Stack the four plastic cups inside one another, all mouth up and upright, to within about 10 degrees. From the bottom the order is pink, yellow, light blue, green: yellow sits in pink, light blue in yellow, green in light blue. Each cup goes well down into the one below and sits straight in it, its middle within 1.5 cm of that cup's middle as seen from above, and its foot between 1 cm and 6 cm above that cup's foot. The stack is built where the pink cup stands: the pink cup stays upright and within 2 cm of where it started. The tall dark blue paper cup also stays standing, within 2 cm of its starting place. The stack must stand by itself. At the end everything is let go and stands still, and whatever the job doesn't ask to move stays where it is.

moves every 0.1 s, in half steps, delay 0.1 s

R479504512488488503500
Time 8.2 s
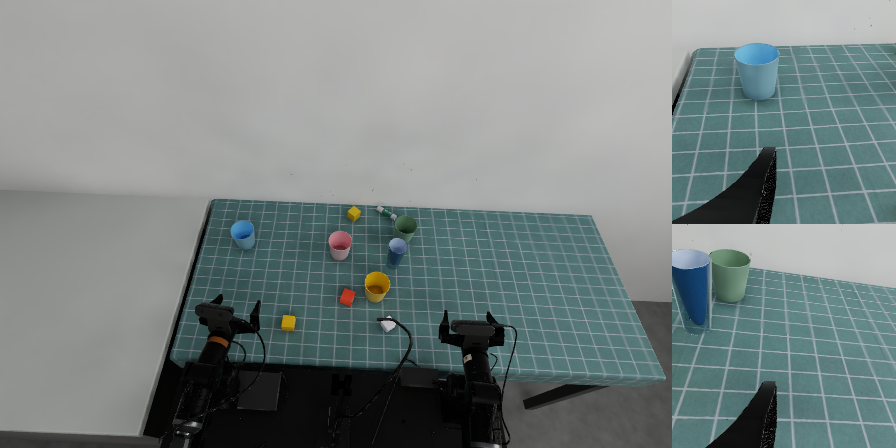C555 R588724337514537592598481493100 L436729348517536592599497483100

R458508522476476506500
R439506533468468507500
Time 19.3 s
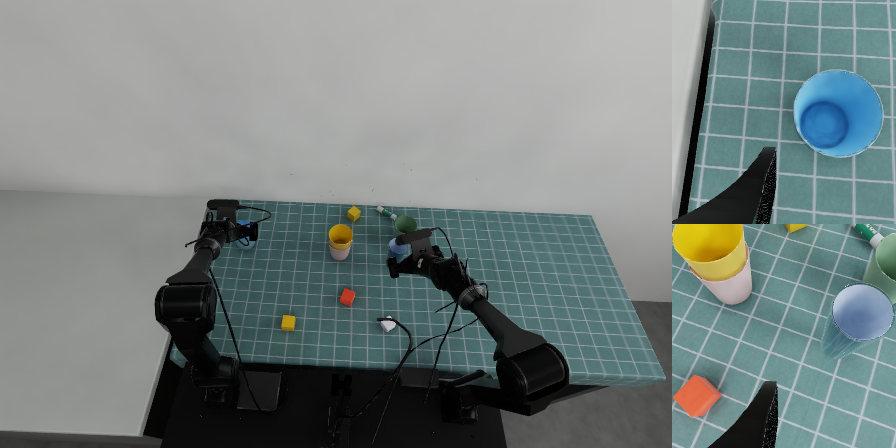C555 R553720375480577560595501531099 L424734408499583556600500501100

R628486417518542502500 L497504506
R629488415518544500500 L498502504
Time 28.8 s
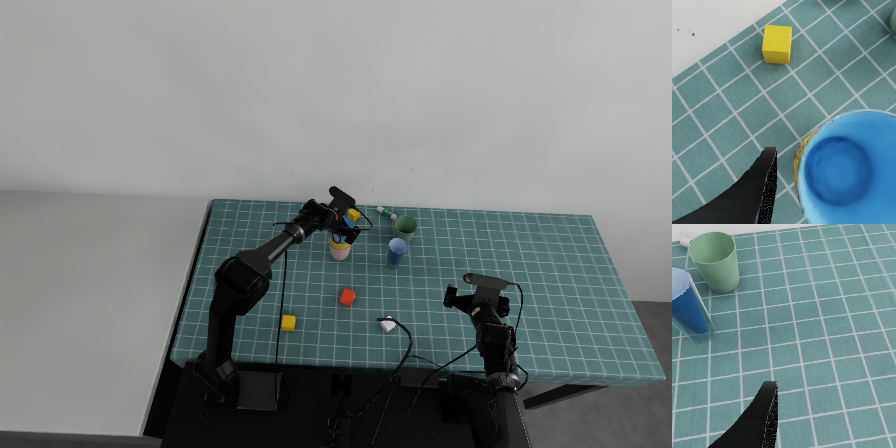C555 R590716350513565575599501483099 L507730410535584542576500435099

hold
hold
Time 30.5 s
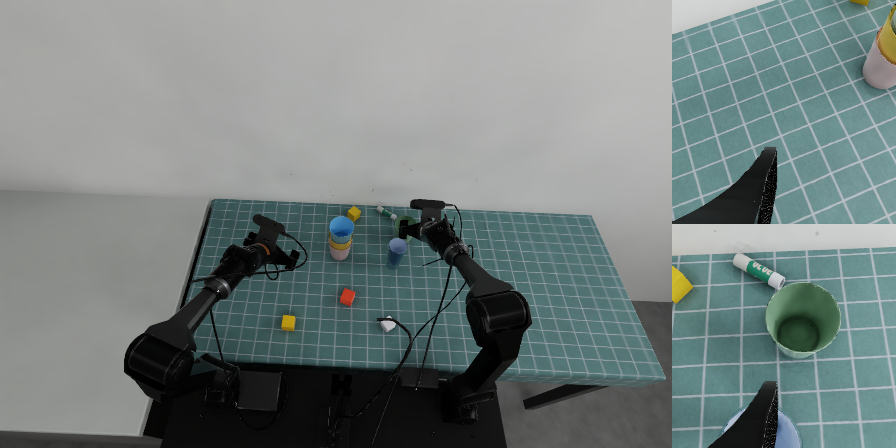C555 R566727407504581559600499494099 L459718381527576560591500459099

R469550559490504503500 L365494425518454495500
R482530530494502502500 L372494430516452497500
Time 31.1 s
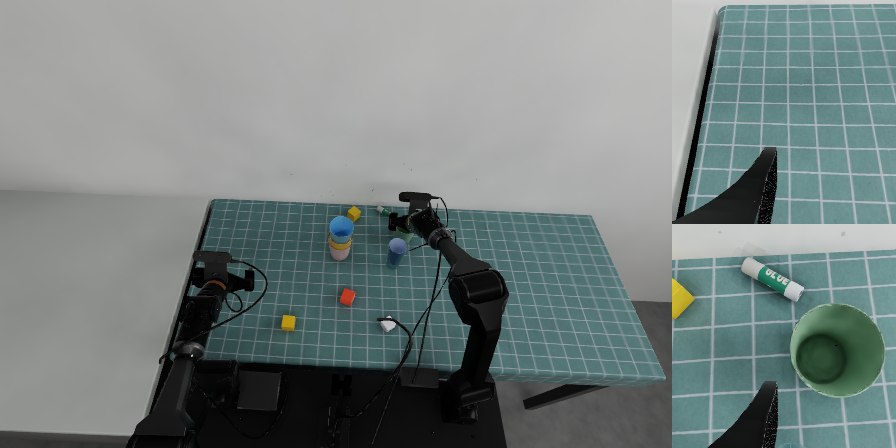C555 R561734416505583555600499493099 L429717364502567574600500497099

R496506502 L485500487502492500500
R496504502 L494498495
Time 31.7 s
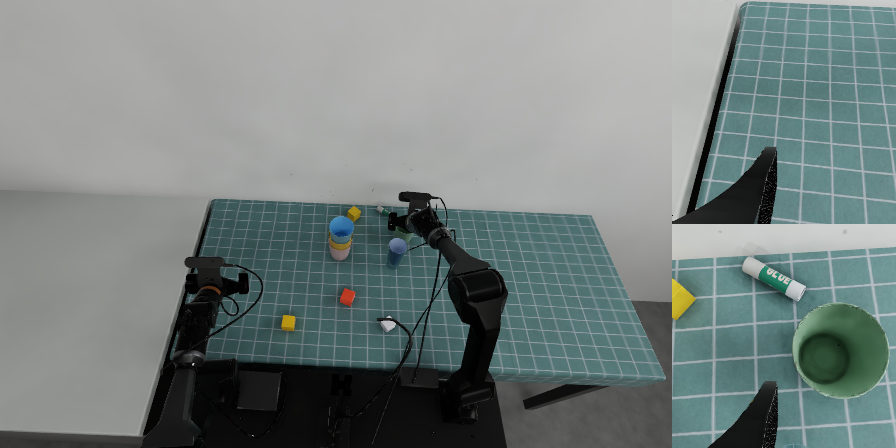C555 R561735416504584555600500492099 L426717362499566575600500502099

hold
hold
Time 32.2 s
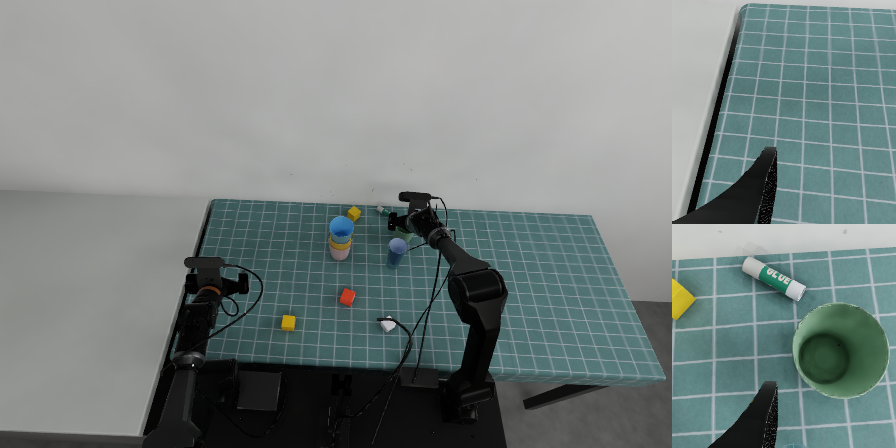C555 R561735416504584555600500492099 L426717362498565576600500502099

R500562544
R500564552
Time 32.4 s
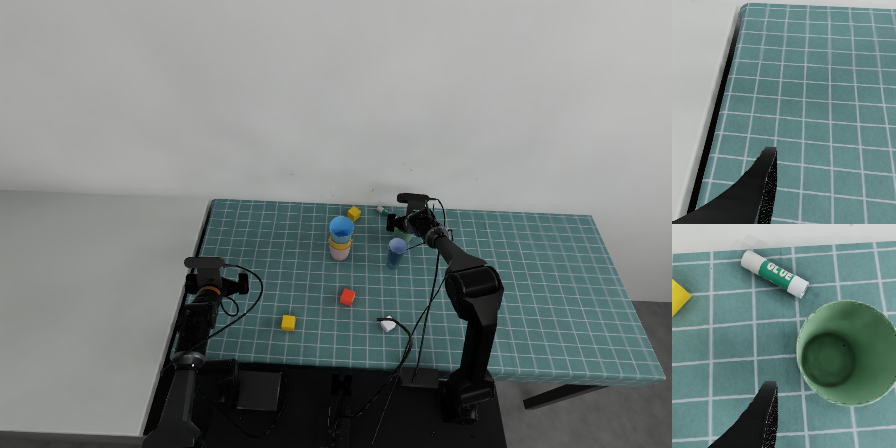C555 R560740418504585553600500492099 L426717362498566576600500502099

R506548546
R509534539
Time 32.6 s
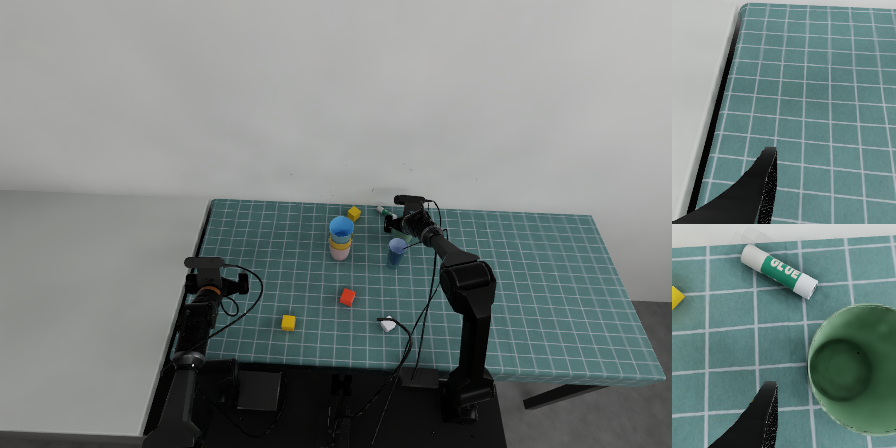C555 R560746421504585552600500492099 L426717362499566575600500502099

R510518529
R510510525
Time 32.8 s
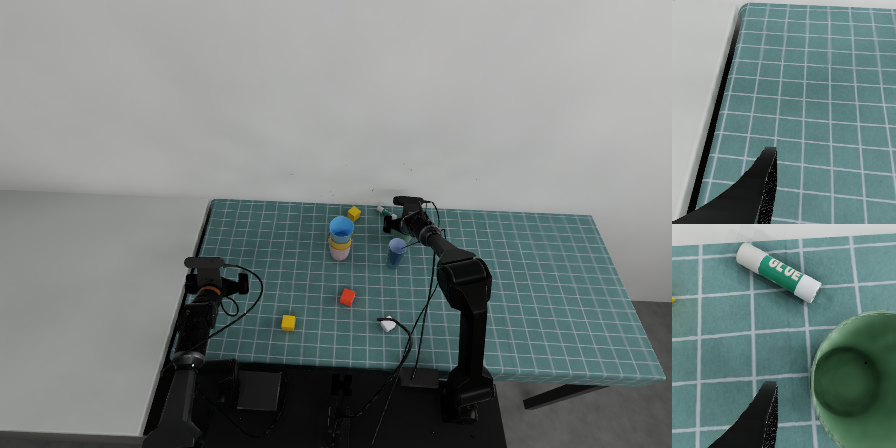C555 R560750424504585552600500492099 L426717362498566575600500502099

R507502517
R507496513
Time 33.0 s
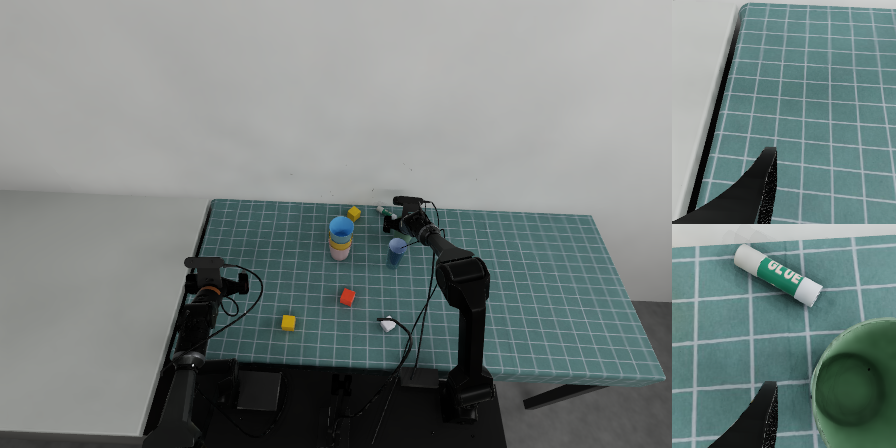C555 R560751425504585553600500492099 L426717362498566575600500502099

R507492511
R507492509
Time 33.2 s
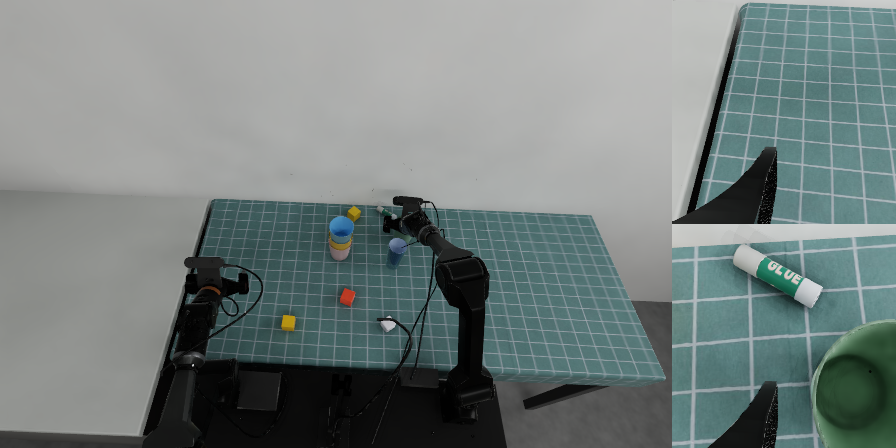C555 R560752425504585553600500492099 L426717362498566575600500502099

R507492509
R507494509
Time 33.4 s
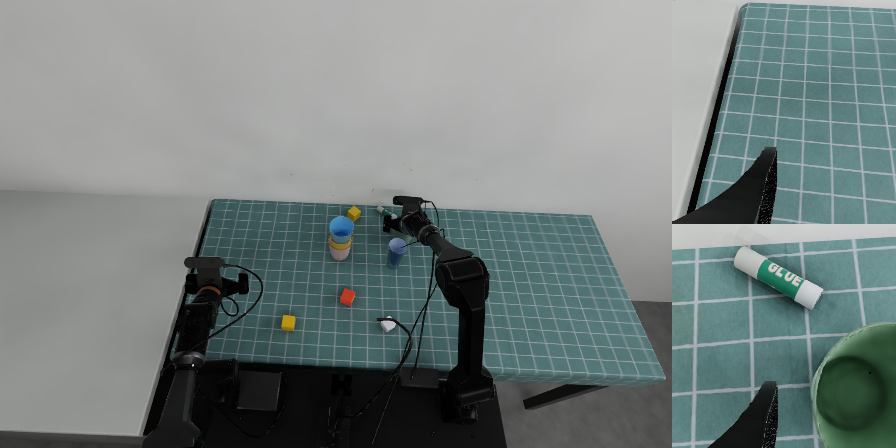C555 R560751425504585553600500492099 L426717362498566575600500502099

R507494507
R504496504
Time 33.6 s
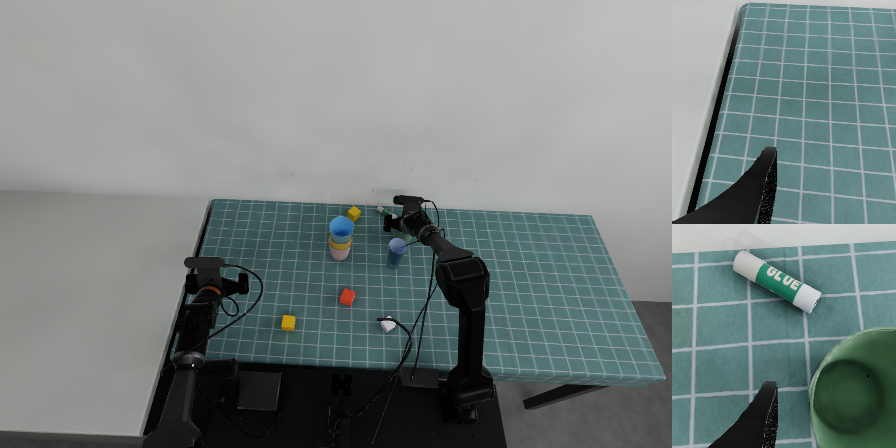C555 R561751426504584554600500492099 L426717362498566575600500502099

hold
hold
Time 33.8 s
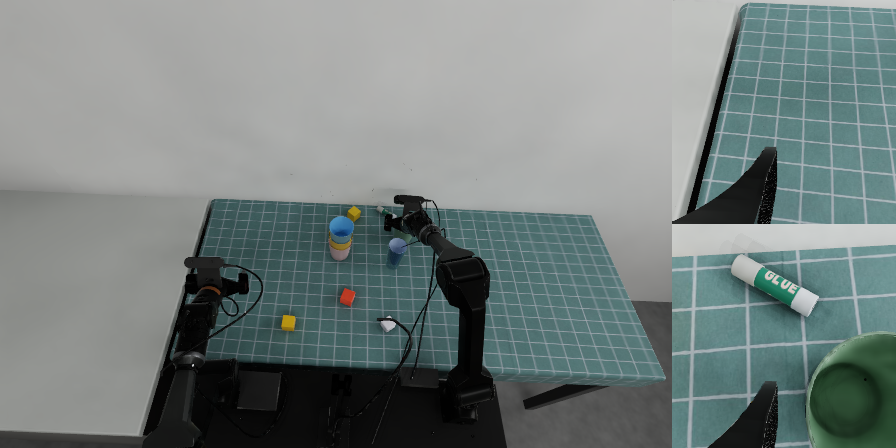C555 R561751426504584554600500492099 L426717362498566575600500502099

hold
hold
R500500500500500500466
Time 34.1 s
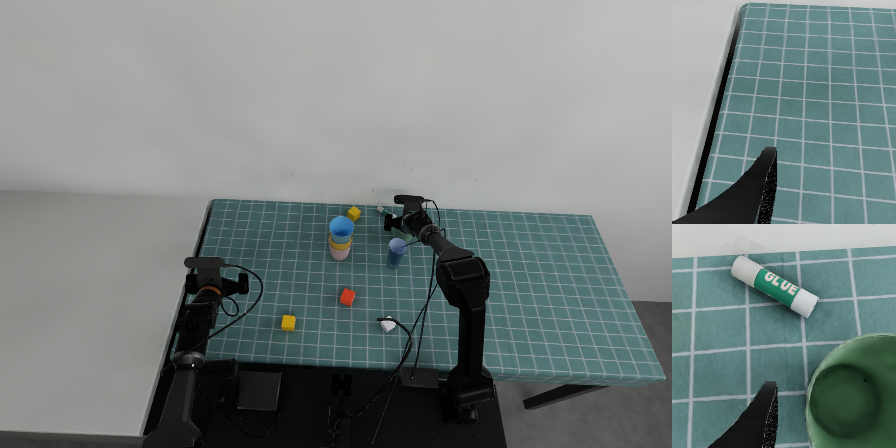C555 R561751426504584555600500492099 L426717362498566575600500502099

R500500500500500500466
R500500500500500500480
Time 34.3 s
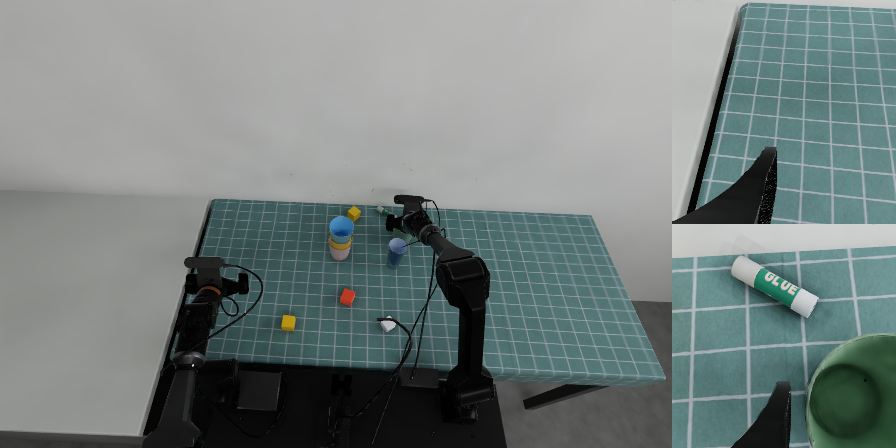C555 R561751426504584555600500492081 L426717362498566575600500502099

R500500500500500500489
R500500500500500500489
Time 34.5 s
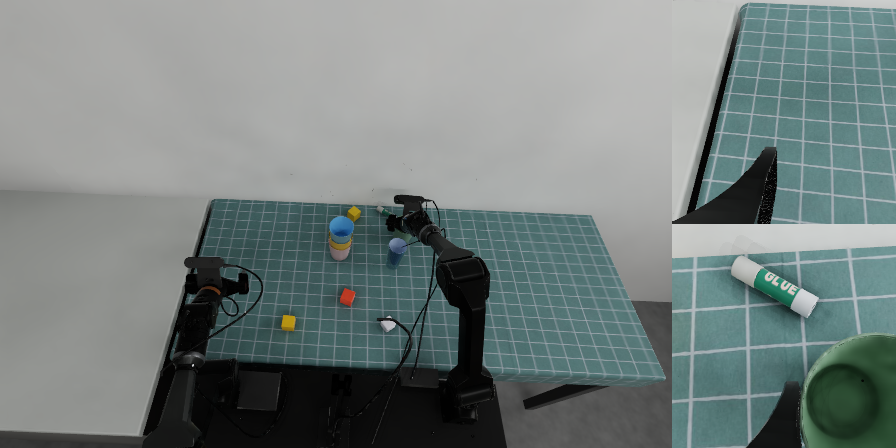C555 R561751426504584555600500492077 L426717362498566575600500502099

R500500500500500500489
R500480500
R500462500
R494424497500496500490
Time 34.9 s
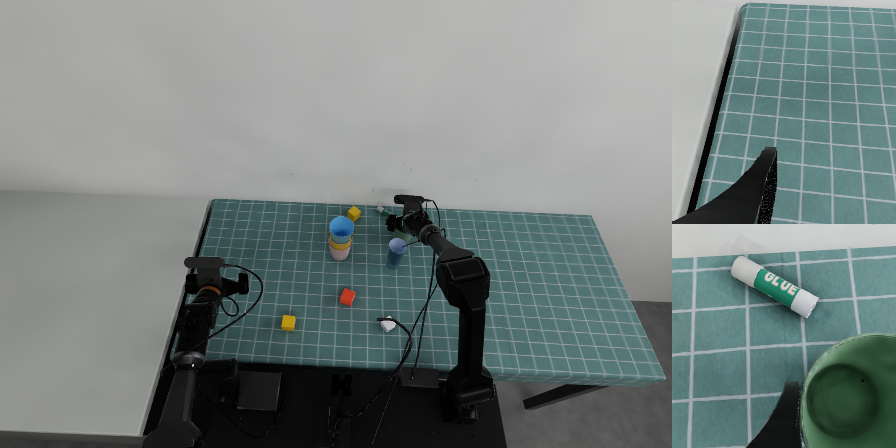C555 R561750426504584554600500492077 L426717362498566575600500502099

R486390495500492500490
R467364489500484502490
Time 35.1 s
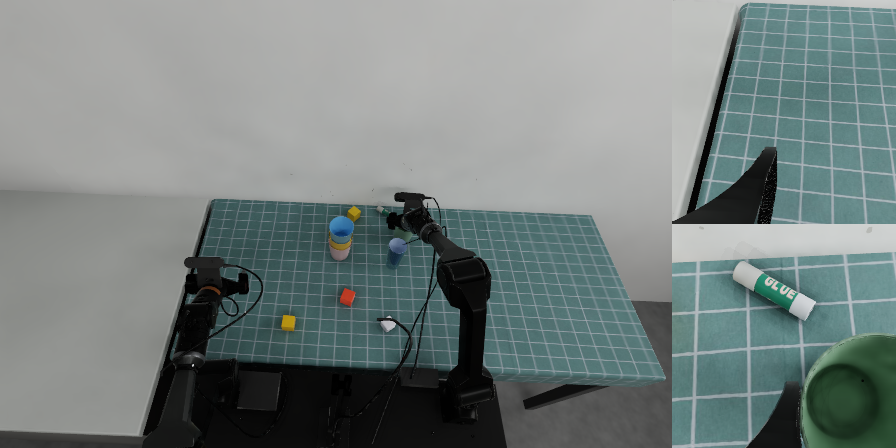C555 R561746427504584554600499493077 L426717362498566575600500502099

R452354482500478502490
R431358472500472500490
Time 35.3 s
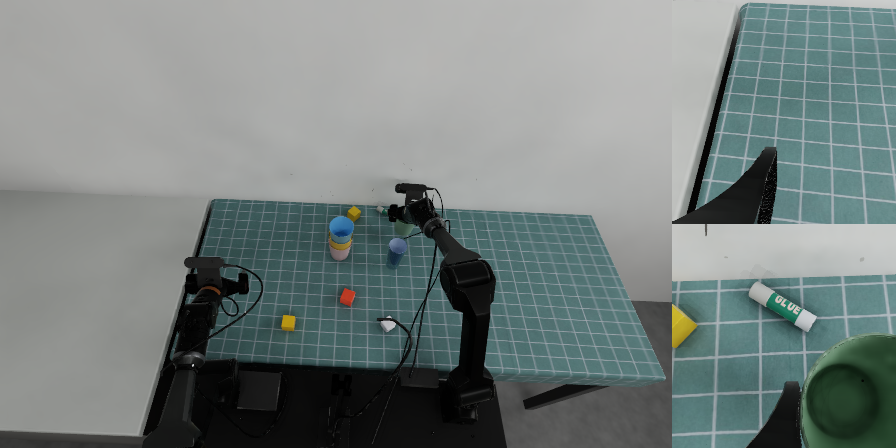C555 R560735427502584555600500496077 L426717362498566575600500502099

R417364465498468500490
R398376458498462500490
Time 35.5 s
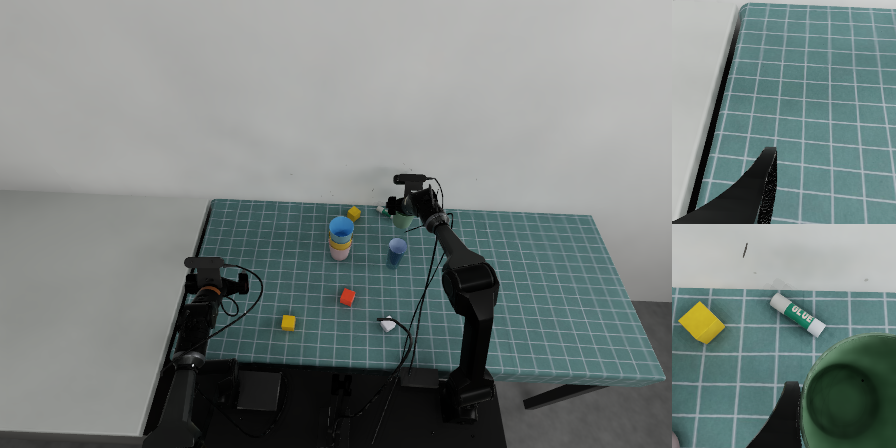C555 R555723426498583555600500503077 L426717362498566575600500502099

R390386455498458500490
R375406448498454500490
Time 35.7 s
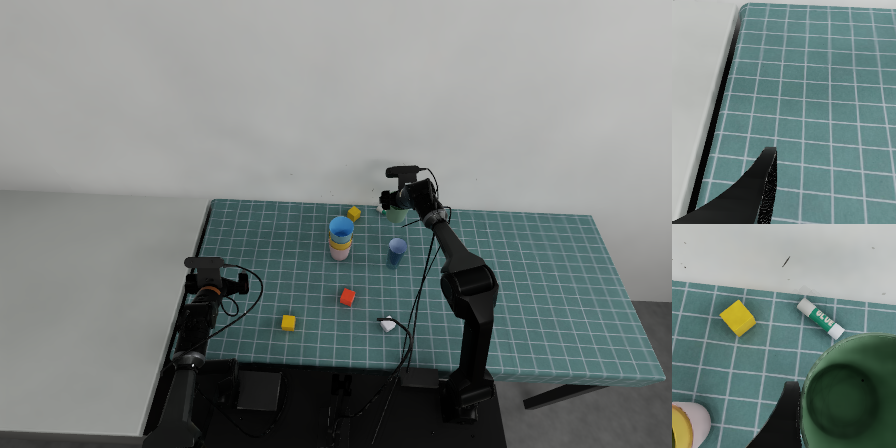C555 R547713424493583555599500513077 L426717362498566575600500502099

R367422445498452500490
R369454445498456500490
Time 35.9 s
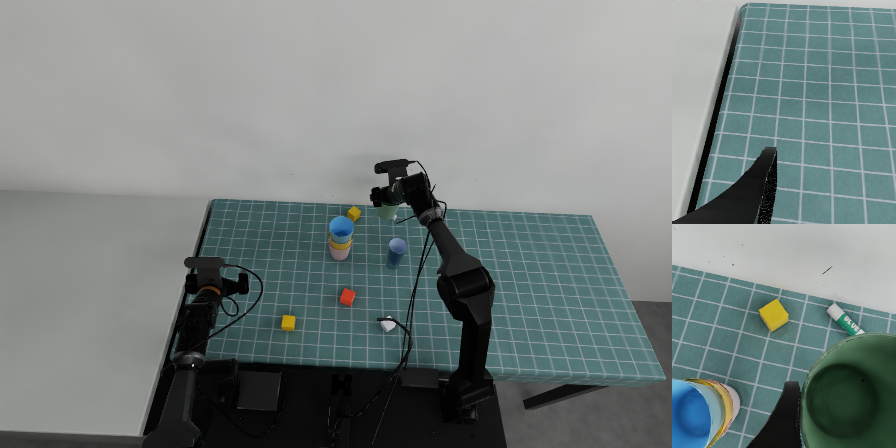C555 R538706421486583554597500525077 L426717362498566575600500502099

R377482448496458500490
R402508458496468500490
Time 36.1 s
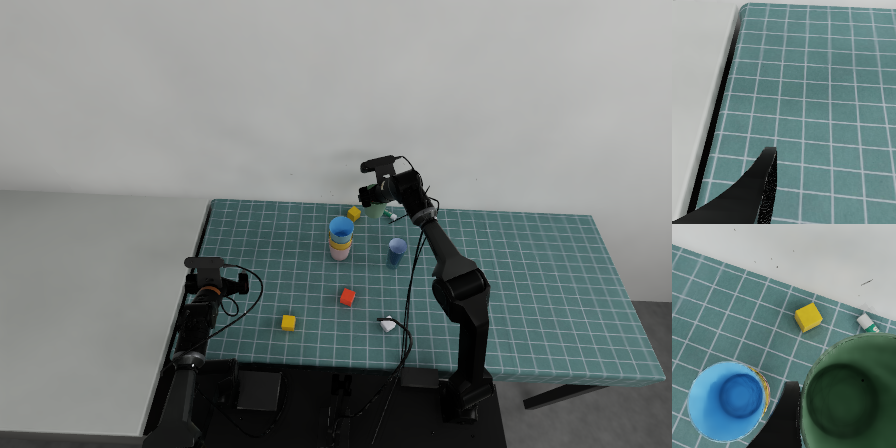C555 R527701417480583553593500536077 L426717362498566575600500502099

R423520468496474500490
R454514480496484500490
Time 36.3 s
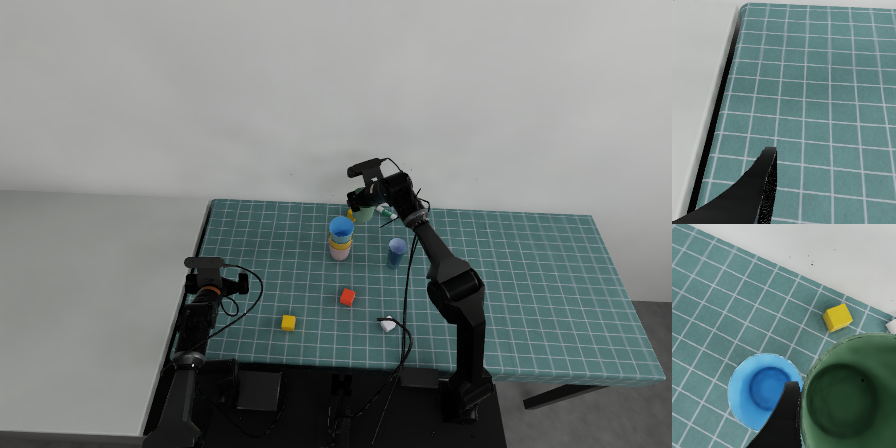C555 R520701414475583550590500544077 L426717362498566575600500502099

R475510488498492500490
R485506493
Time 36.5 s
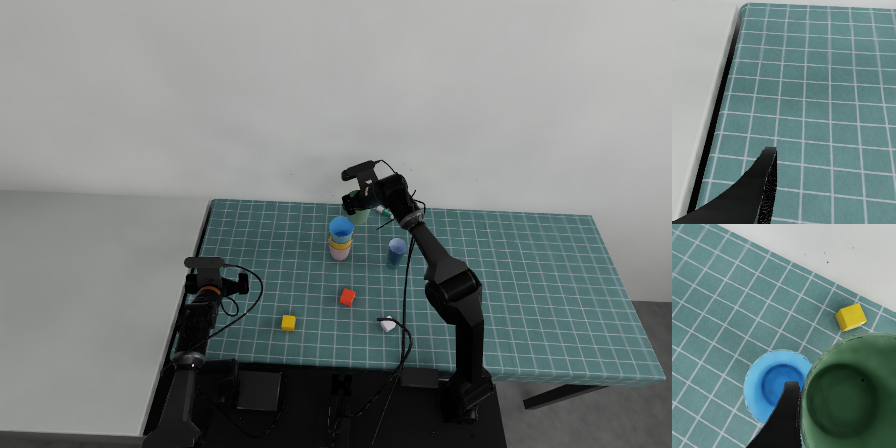C555 R517702413474584548588500547077 L426717362498566575600500502099

R488504495
R490502495
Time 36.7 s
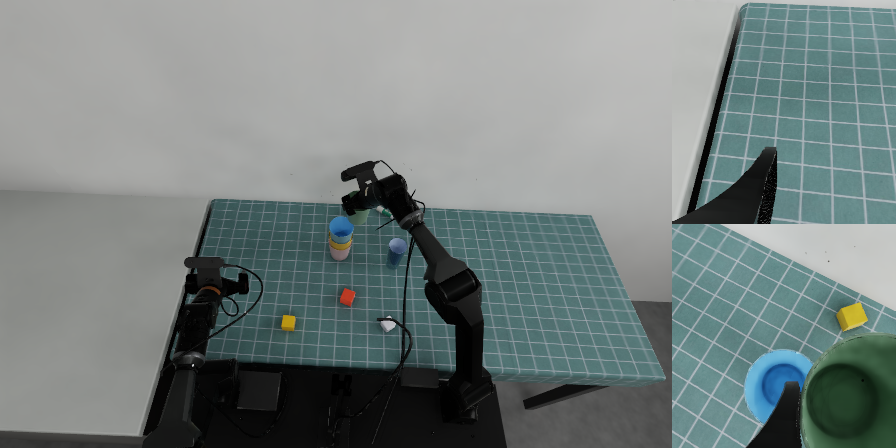C555 R517702413474584548588500547077 L426717362498566575600500502099

R490502495
R492502495
R492502497
R496502496
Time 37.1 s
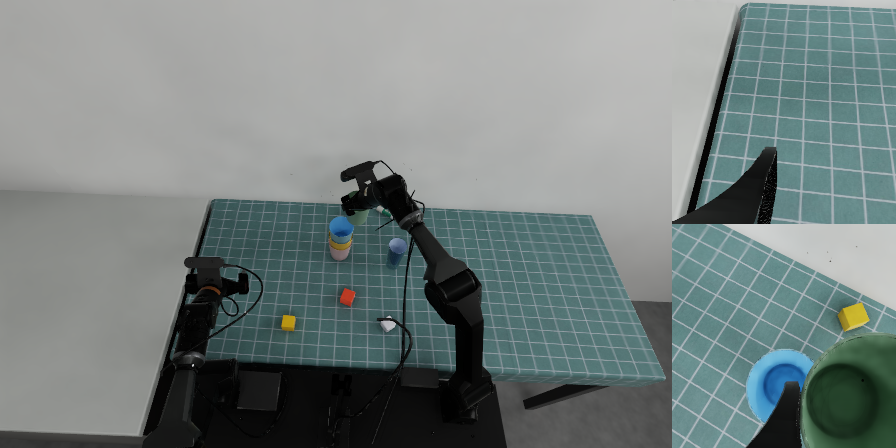C555 R516703413474584548588501547077 L426717362498566575600500502099

hold
hold
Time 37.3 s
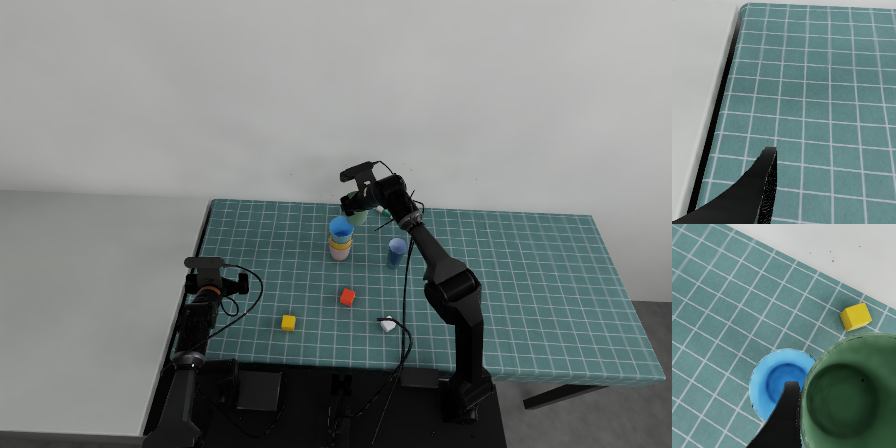C555 R516703412473584548588501548077 L426717362498566575600500502099

hold
hold
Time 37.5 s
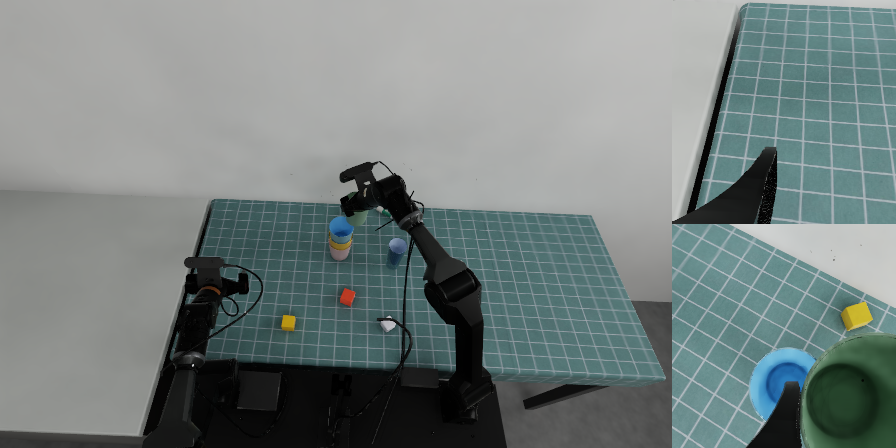C555 R516703412473584547588501548077 L426717362498566575600500502099

hold
R475500494500494500490
R451500486500488500490
R440508483500486500490
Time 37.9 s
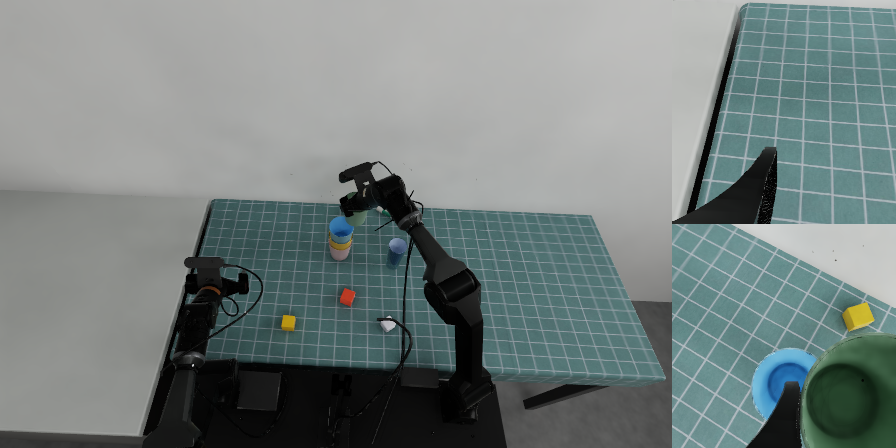C555 R514703412473584547587501549077 L426717362498566575600500502099

R442518481498488500490
R465530487498492500490
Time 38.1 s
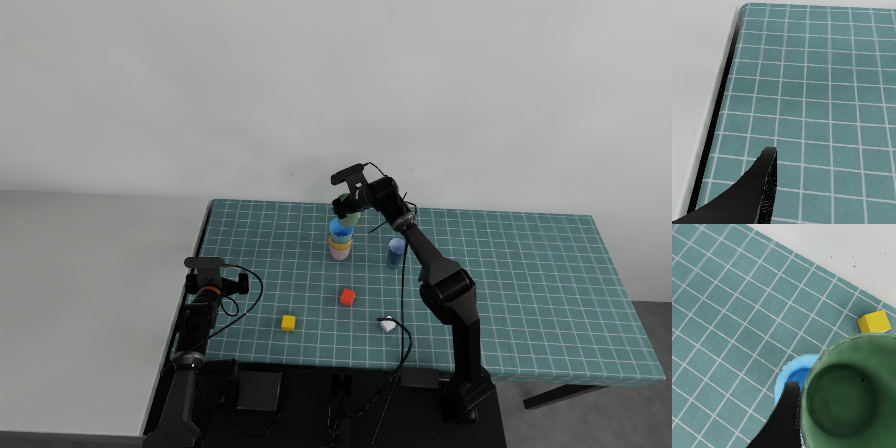C555 R509704410470584546585501553077 L426717362498566575600500502099

R482534496
R492546503
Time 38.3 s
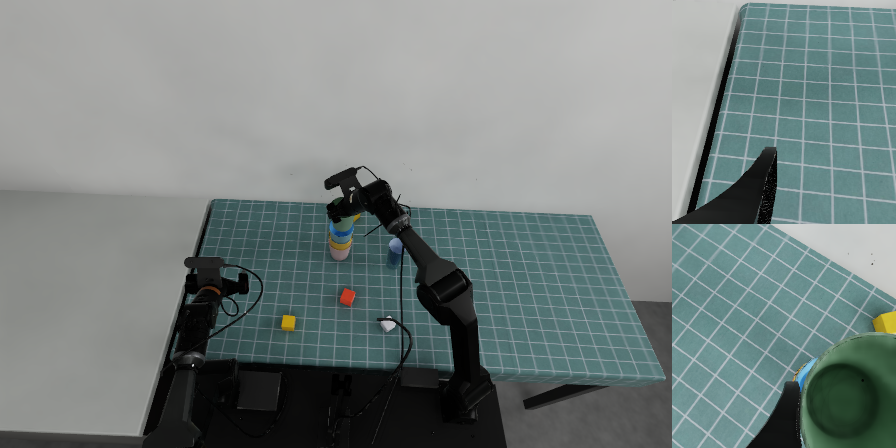C555 R505706409469584545583501555077 L426717362498566575600500502099

R498552504
R500546504
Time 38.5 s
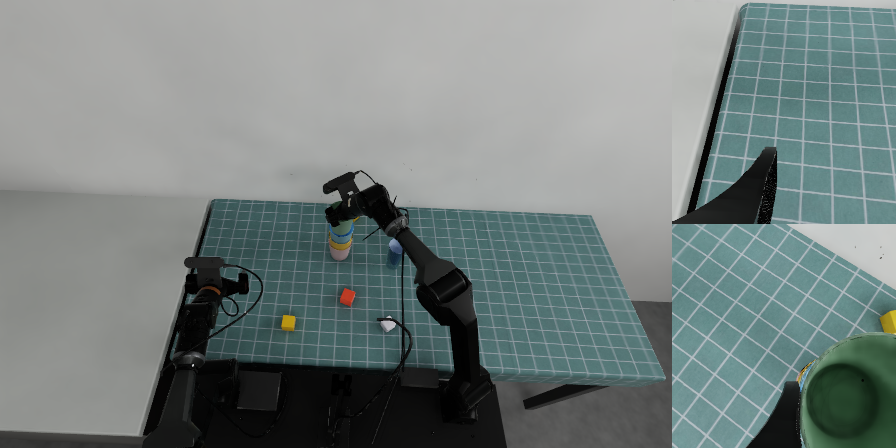C555 R505711409469584544583501556077 L426717362498566575600500502099

R502536504
R502520504
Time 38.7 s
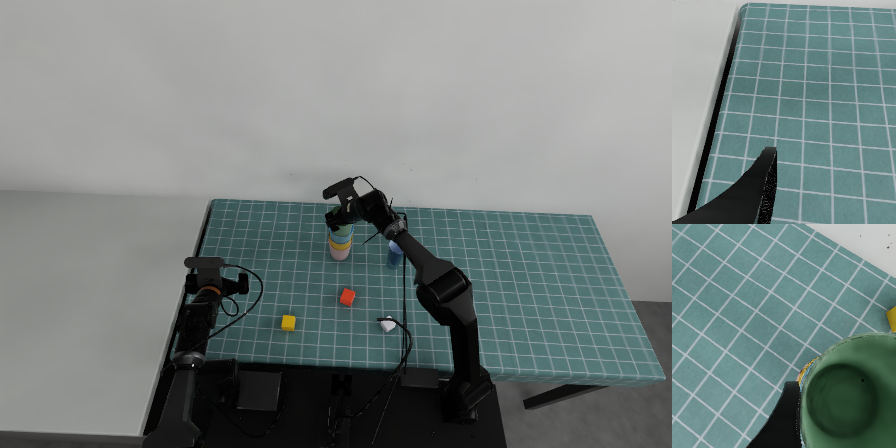C555 R505717409470585543583501556077 L426717362498566575600500502099

R500510504
hold
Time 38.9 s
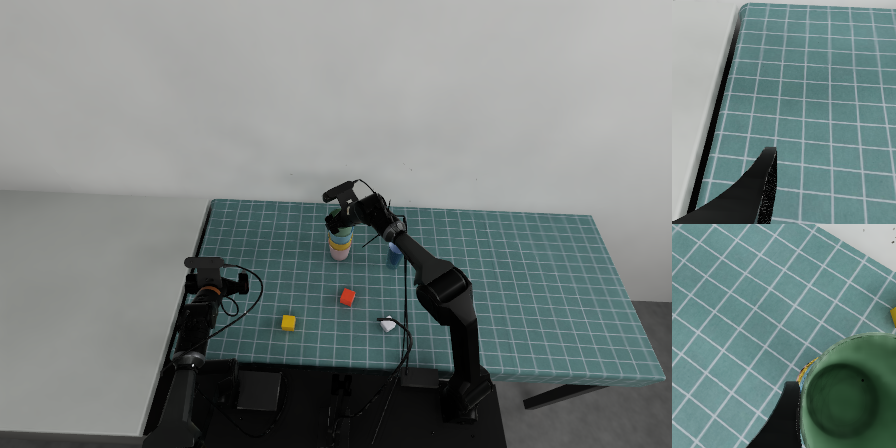C555 R505719409469585544583501556077 L426717362498566575600500502099

R502496502
R504496500500502500524
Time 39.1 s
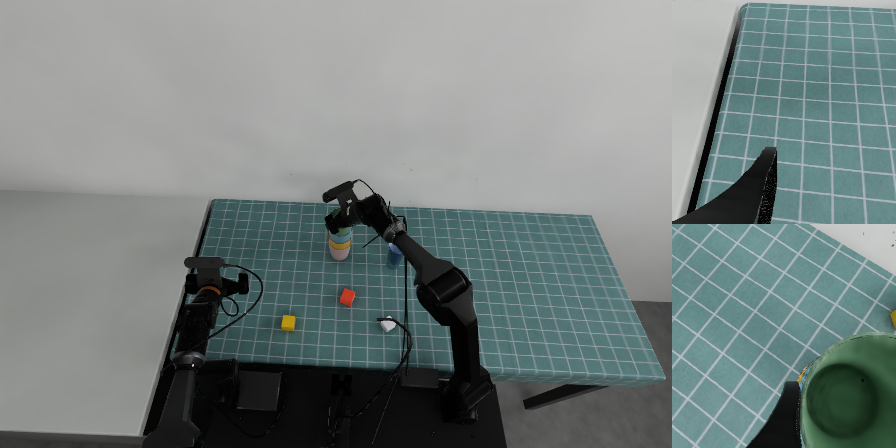C555 R505719409469584544583501556077 L426717362498566575600500502099

R504496500500502500524
R504496500500502500515
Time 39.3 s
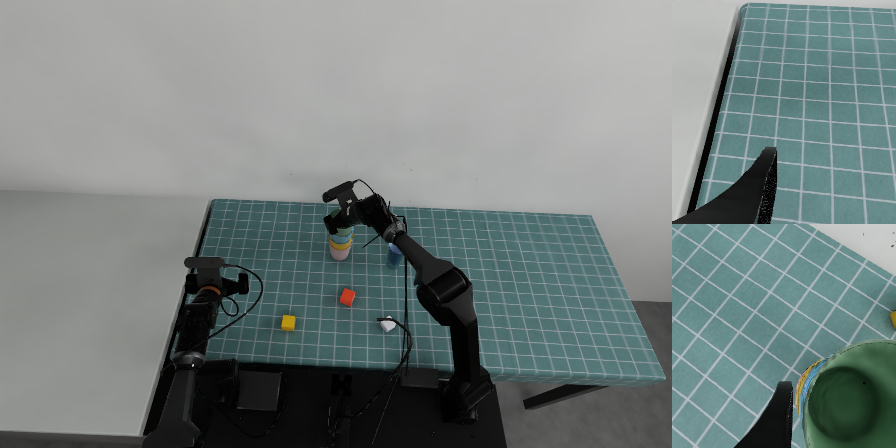C555 R505719409469584545583501556091 L426717362498566575600500502099

R504496500
R504496500
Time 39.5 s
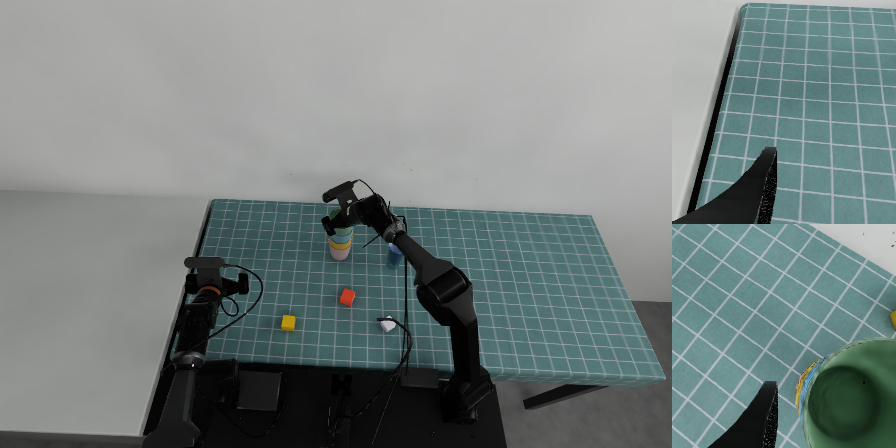C555 R505719409469584545583501556099 L426717362498566575600500502099

R502496500
R502496500
R502496500
hold
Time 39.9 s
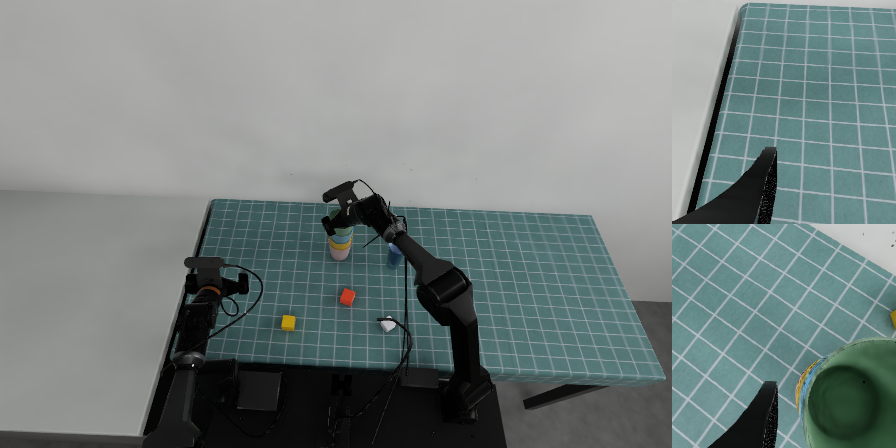C555 R505719409469584545583501556099 L426717362498566575600500502099

hold
hold
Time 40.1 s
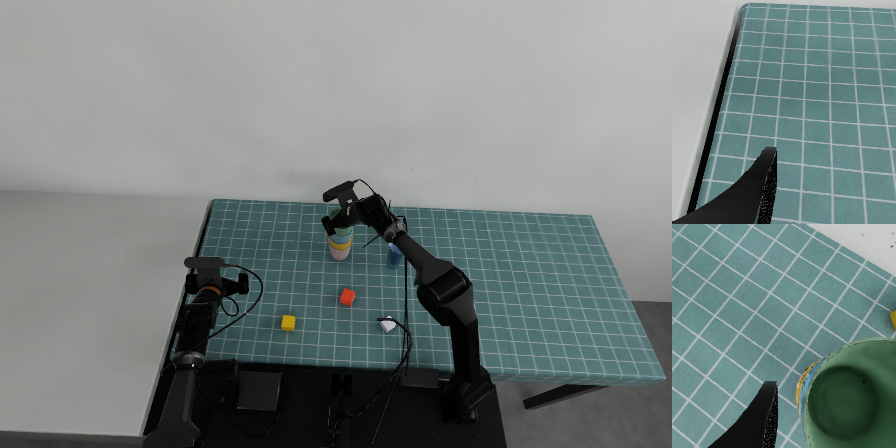C555 R505719409469584545583501556099 L426717362498566575600500502099

hold
R507480491
R511460485
R520434470
